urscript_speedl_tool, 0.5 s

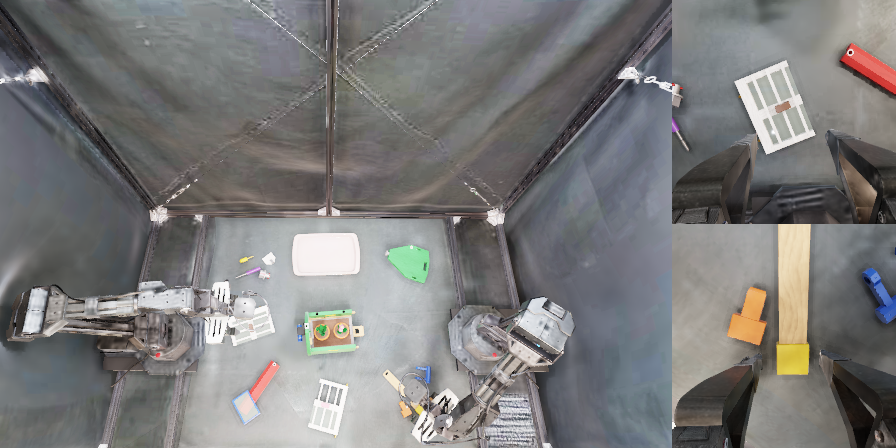R 274 1226 14, -16 97 17, 72 0 70, 44. L -238 1077 232, 35 94 0, 0 0 -100, 55. Camera 1243, 2 90 44, 100 -3 0

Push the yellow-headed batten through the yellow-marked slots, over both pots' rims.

speedl(in_tool([0.000, 0.000, 0.000, 0.00, 0.00, 0.01]), a=5) # right
rq_move(255) # right
speedl(in_tool([0.000, 0.000, 0.000, 0.00, 0.00, 0.00]), a=5) # left
rq_move(27) # left
